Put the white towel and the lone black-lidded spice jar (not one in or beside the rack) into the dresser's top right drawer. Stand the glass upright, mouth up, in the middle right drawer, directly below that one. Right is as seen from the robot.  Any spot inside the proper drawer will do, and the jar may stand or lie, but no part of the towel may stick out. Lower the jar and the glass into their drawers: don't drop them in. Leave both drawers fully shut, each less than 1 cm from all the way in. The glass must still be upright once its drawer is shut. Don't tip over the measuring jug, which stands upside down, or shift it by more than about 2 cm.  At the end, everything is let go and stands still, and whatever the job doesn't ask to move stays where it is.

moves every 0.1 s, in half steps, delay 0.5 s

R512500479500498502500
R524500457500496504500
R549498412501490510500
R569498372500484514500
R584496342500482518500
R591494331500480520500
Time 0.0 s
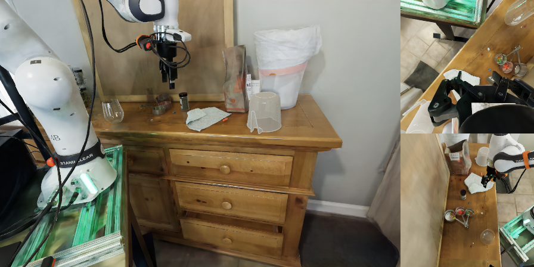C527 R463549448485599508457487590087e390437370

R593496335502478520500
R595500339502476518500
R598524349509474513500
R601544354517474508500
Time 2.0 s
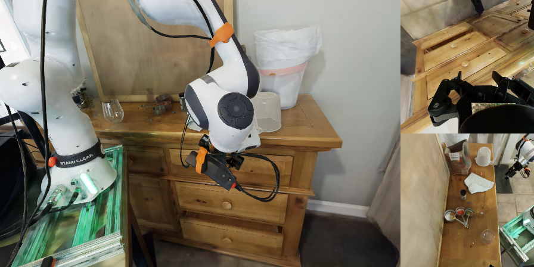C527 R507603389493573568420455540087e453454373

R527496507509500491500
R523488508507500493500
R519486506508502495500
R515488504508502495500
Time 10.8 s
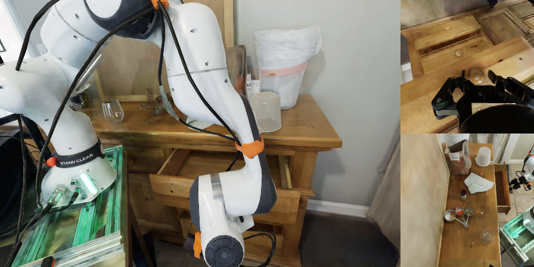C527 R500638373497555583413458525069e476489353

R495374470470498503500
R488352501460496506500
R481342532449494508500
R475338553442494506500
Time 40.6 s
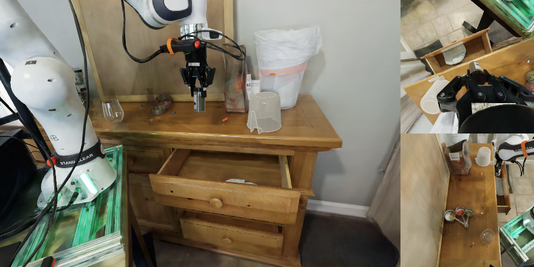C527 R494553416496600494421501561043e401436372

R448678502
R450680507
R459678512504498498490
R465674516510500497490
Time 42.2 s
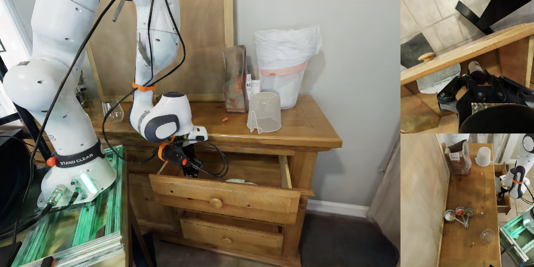C527 R478630404502600509421496561043e461463392

hold
hold
hold
R500500498500496498523
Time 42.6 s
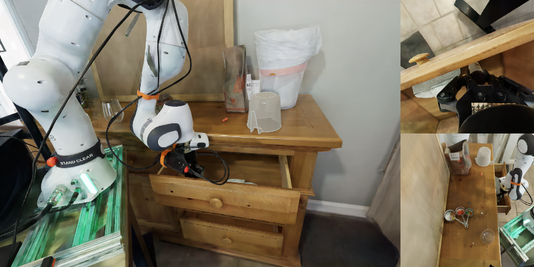C527 R479636405503599511421495561043e466471393

R500500498500496498523
R500500498500496498523
R498500498500496500517
R498500498500496500509
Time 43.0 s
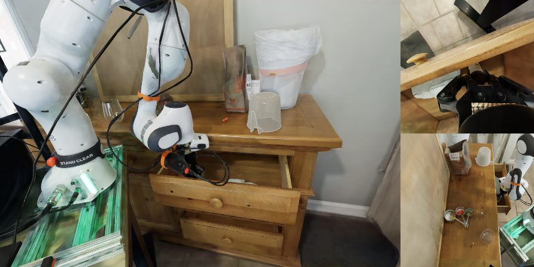C527 R479637405503599511421495561043e467472394

hold
hold
hold
hold
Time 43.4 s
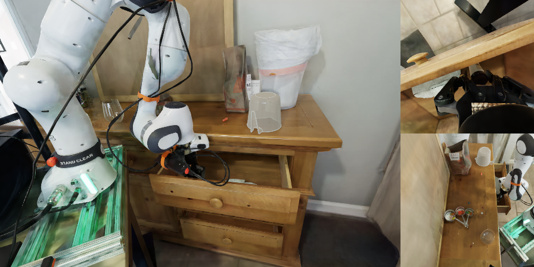C527 R479637405503599512420496560057e467473394

hold
hold
hold
R500474500
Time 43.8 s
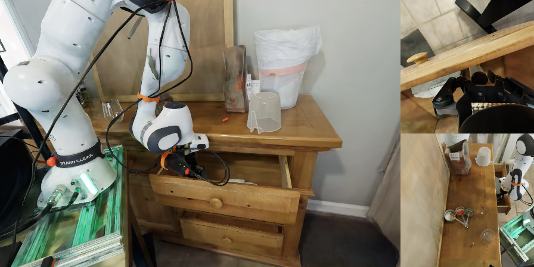C527 R479637404503599512419496559066e468473394

R500450498
R501408492492502503500
R498372482487502505500
R495344474477504509500
R493326473473506509500
R488322467475506511522
R488328461477506511522
R493358438490504515519
R500390424502500518511
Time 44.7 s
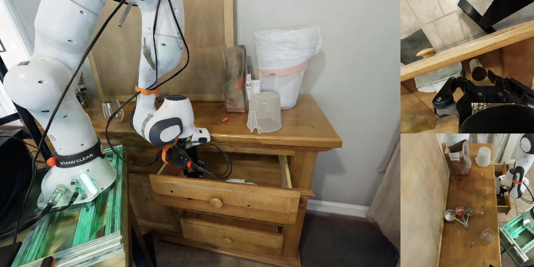C527 R481630404503600509418497557066e460464391

R507430415518498522500
R513460414531496525500
R524480407544496532500
R540490403554494534500
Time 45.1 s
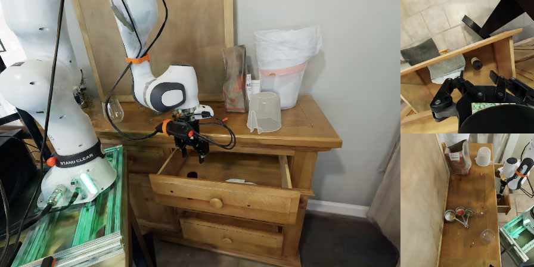C527 R483611403499600499418500558077e440446383

R555498398562494536500
R566506398568494537500
R564536417571496527500
R561564435572498516500
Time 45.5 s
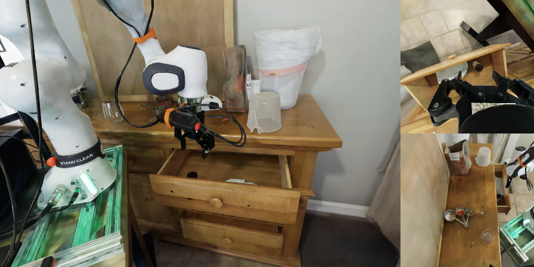C527 R486597392490600503418491557087e425439378

R547612471572504494500
R536648498572510478500
R526664519569514468500
R523664528567518465500
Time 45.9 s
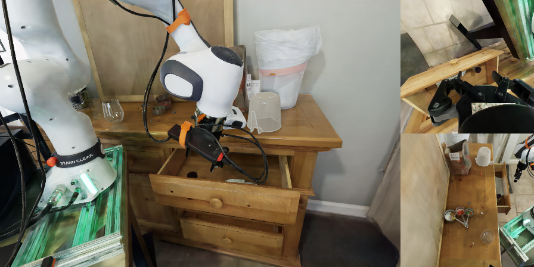C527 R492594373473591531421461547087e435444369

R529642525557518466500
R537620522551518466500
R544578538537514474500
R550542553530512481500
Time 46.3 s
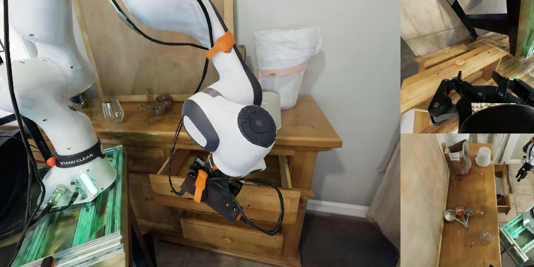C527 R496609364476578558420450533087e454457357

R551510565521508488500
R549490567515506490500
R545482564511504493500
R538482558508504495500
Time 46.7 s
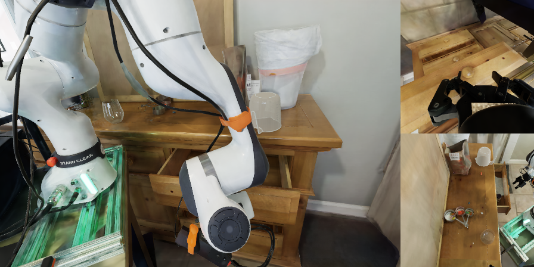C527 R495629365488565575416454527087e465476342

R535486567506506495500
R537490581506506497500
R539492604504506498500
R542492628504506500500
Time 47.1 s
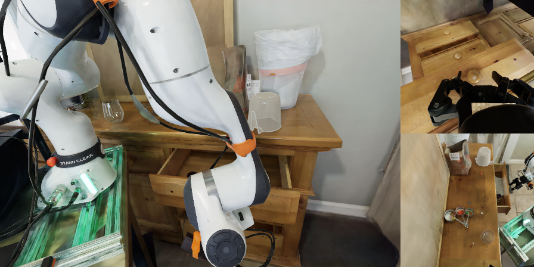C527 R498637371494558581414457525087e467485336

R549490658506506499500
R553490675506506501500
R553490677506506501500
R551490674506506503500
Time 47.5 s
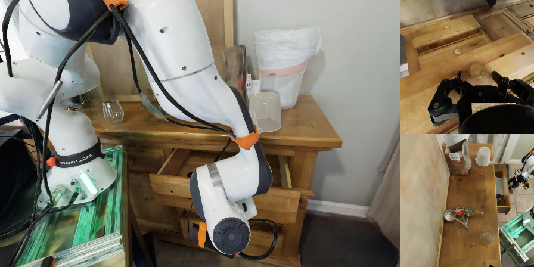C527 R503636378495557582413458524087e469485339

R544488652507506505500
R539488635509506505500
R532488609509506505500
R528488592511506505500
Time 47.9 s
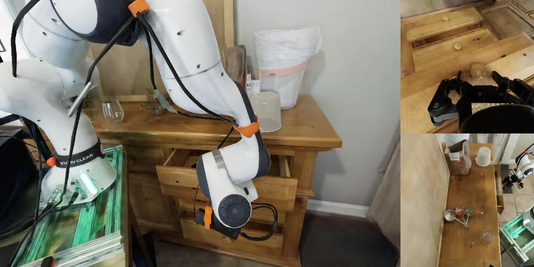C527 R508636393496558581412460525087e471486344

R523490580510506503500
R522490574508506503500
R522490570508506503500
R522490570508506503500
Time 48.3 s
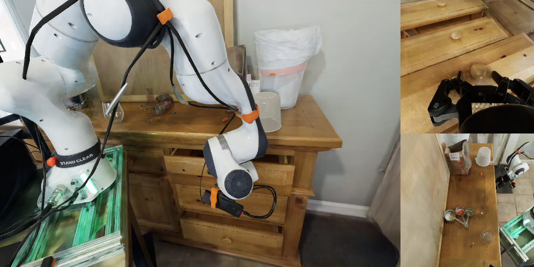C527 R512636410496559581412460525087e475487351

R519490562508506503500
R516490557506506503500
R515490551506506503500
R513488547506506503500
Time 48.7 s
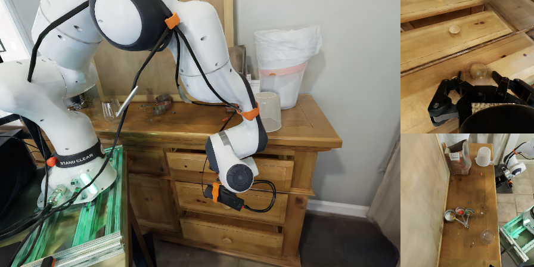C527 R514636416496558581412460525087e476488353

R513488545507506505500
R513488545507506505500
R512488541506506503500
R512488537506506503500
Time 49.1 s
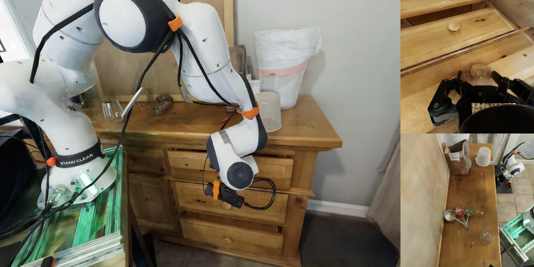C527 R515636418496558581412460525087e476489354

R509488529506504503500
R506490517
R505492508
R505492508
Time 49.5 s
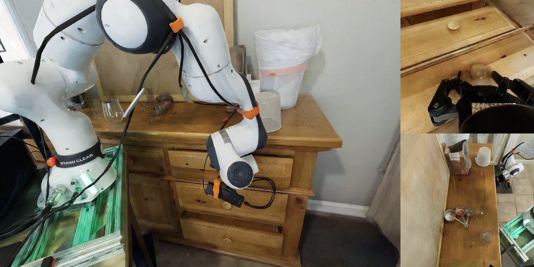C527 R515636420496558582412460525087e476489354

R505492508
R505492508
R505492508
R505492508
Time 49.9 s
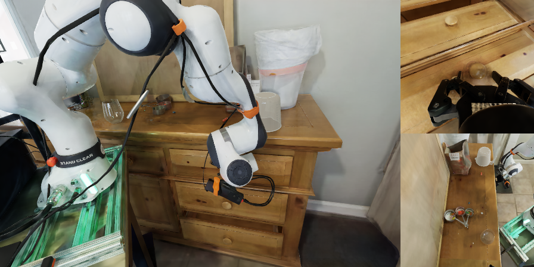C527 R516636423497557582413459525087e477490355

R505492508
R505492508
R505492508
R505492508
R498492484
R492492459
R482508429
R475524400500500500500
R477572394498498498500
R480612404496496496500
R486654425495494494500
R492686443493490493500
R495696452491490493478
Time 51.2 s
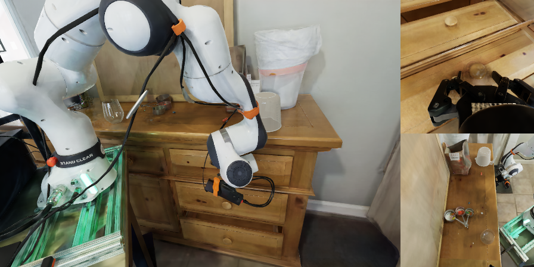C527 R516636421497557582413458526087e477491354

R497698456489488491478
R498676482489488491481
R496656504489490491490
R496624521491490493500
